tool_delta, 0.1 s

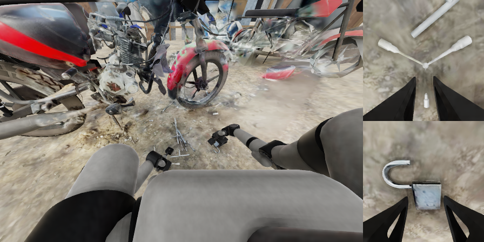R 291 723 451, 1 100 -1, -50 1 87, 58. L -110 717 270, 13 97 22, 87 -1 -49, 27. Base. Camera 747, 0 72 70, 100 0 0

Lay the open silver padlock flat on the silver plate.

R502502503500500500501 L499501503500500500499 B500500500
